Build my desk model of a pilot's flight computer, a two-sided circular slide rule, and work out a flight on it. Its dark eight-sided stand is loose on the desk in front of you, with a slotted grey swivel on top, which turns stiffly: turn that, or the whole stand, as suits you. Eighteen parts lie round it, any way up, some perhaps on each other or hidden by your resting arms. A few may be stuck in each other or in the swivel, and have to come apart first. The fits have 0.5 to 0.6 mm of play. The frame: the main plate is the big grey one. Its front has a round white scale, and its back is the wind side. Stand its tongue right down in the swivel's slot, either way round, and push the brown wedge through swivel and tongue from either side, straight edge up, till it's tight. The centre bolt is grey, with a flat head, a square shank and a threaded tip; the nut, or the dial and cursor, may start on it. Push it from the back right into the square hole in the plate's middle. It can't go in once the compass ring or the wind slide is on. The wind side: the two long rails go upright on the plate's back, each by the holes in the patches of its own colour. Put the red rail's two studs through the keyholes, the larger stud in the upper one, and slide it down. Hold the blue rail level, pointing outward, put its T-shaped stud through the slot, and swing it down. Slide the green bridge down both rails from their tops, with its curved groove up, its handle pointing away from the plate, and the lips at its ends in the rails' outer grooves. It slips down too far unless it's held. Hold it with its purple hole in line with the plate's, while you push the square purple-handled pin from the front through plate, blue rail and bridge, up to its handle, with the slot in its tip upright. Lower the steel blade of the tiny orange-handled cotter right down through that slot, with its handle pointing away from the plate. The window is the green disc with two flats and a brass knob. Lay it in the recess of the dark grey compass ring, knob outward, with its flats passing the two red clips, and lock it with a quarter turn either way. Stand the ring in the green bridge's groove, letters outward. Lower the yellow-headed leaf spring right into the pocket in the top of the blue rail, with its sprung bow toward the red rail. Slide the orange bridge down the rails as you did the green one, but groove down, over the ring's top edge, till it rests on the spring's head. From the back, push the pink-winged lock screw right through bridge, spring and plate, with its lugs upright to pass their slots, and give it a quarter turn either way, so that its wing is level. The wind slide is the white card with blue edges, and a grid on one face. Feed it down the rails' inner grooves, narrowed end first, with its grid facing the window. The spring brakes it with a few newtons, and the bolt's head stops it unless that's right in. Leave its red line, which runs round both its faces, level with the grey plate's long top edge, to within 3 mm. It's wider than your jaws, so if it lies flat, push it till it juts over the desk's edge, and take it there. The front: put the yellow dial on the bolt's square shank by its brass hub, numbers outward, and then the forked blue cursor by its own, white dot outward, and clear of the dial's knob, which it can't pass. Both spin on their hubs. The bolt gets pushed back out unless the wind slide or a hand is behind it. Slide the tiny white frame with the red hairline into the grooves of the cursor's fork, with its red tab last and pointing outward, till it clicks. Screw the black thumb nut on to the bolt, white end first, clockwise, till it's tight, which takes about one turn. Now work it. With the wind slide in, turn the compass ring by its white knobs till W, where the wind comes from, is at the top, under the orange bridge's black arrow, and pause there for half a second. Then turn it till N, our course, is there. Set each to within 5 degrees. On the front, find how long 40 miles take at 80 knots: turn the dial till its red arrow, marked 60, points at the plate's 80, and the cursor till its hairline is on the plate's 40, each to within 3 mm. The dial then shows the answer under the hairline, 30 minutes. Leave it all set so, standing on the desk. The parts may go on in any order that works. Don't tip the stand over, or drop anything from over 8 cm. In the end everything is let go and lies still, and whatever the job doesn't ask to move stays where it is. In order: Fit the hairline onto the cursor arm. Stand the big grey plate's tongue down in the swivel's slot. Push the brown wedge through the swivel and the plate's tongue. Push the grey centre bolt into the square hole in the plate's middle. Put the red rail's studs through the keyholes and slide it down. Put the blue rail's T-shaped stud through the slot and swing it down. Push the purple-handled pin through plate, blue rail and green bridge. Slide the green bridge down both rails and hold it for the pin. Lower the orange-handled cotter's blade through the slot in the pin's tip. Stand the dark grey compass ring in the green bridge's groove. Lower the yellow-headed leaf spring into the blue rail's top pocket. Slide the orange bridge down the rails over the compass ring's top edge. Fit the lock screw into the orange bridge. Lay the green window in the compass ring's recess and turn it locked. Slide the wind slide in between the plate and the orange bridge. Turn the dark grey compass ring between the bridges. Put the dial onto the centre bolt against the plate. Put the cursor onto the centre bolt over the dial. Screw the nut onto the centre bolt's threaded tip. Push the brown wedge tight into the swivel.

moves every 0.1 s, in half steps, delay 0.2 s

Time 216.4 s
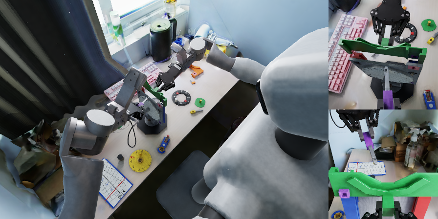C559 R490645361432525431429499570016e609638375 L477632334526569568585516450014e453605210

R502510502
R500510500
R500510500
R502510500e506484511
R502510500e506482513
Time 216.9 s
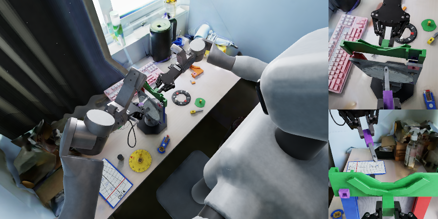C559 R490647361432526431429499570016e610635377 L477632334526569568585516450014e453605210

R502512502
R500506500
R500506502
R500504502
Re501490506
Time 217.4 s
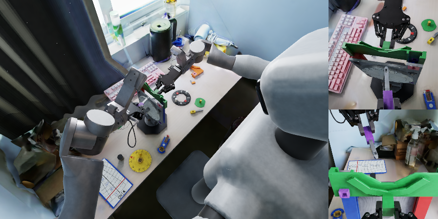C559 R490648361432526431429499570016e611634378 L477632334526569568585516450014e453605210

Re501490506
hold
hold
hold
R500506500
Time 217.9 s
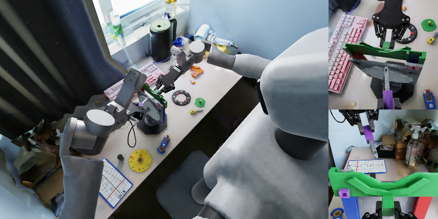C559 R490649361432526431429499570016e611633379 L477632334526569568585516450014e453605210

R500512500
R500522500
R500530498
R502530498e499494504
R502532498e499494504
R502532502
